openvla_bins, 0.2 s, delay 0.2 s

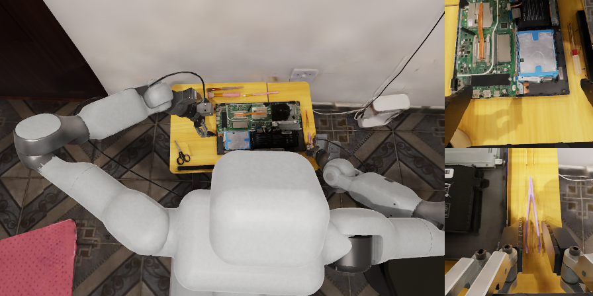R 360 -15 1341, -3 -30 95, 100 -4 2, 22. L -25 -93 1235, 57 23 79, 4 95 -30, 100. Camera 1285, 0 -30 -95

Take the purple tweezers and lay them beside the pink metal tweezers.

129 125 118 128 128 128 57 128 128 128 128 128 128 255
